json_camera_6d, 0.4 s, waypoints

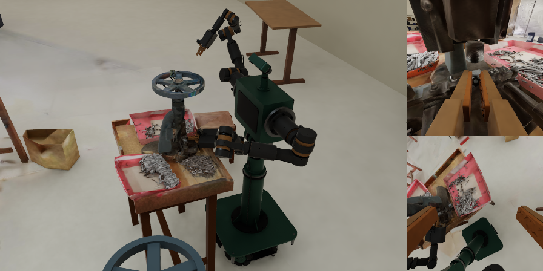R -26 -500 2179, -55 78 30, 21 -22 95, 72. L -72 14 2025, -97 -1 22, 19 -55 81, 6. Camera 1243, 0 -83 -56
{"right": {"position": [-0.026, -0.500, 2.179], "rotation": [-0.807, -0.589, 0.047, 0.215, -0.218, 0.952], "gripper": 0.072}, "left": {"position": [-0.072, 0.014, 2.025], "rotation": [-0.113, -0.835, -0.539, 0.195, -0.550, 0.812], "gripper": 0.006}}

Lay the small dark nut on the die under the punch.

{"right": {"position": [-0.026, -0.500, 2.179], "rotation": [-0.807, -0.589, 0.045, 0.213, -0.219, 0.952], "gripper": 0.072}, "left": {"position": [-0.076, 0.014, 2.027], "rotation": [-0.123, -0.836, -0.535, 0.197, -0.549, 0.812], "gripper": 0.001}}
